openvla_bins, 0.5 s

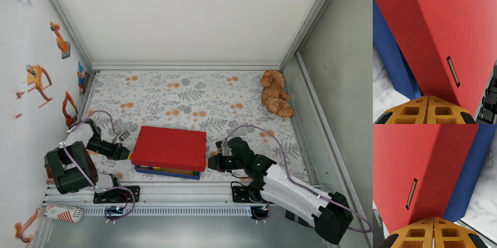R 92 175 877, -78 19 59, 62 32 72, 0. L -246 146 888, 77 41 48, 58 -16 -80, 0. Camera 946, 0 -50 -87

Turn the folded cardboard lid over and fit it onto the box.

123 134 131 118 126 129 0 123 136 133 118 126 129 0
